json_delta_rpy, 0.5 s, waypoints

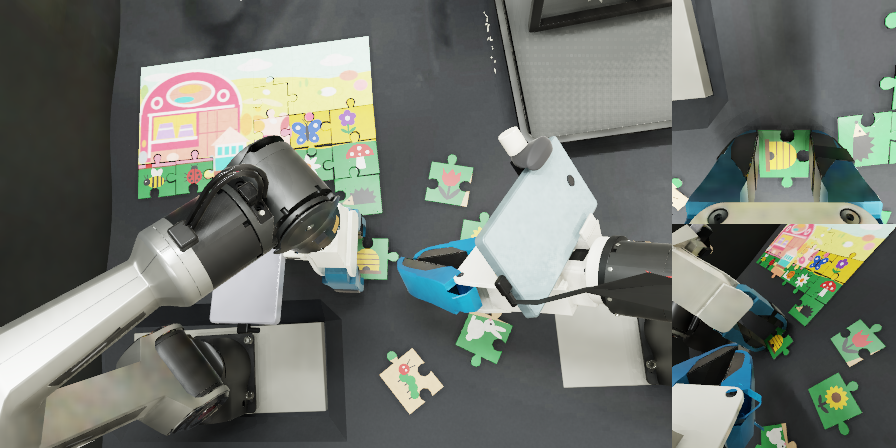R 86 5 104, 27 78 -56, 64 -58 -50, 0. L 119 81 16, 1 0 -100, 99 -14 1, 45. Camera 1 0 703, 23 14 -96, -9 -98 -16

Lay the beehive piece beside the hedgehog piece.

{"right": {"position": {"x": 0.2, "y": 0.0, "z": 0.2}}, "left": {"position": {"x": 25.9, "y": -0.3, "z": 38.4}, "rotation": {"roll": -7.8, "pitch": -5.6, "yaw": 5.3}, "grip": 0.30}}
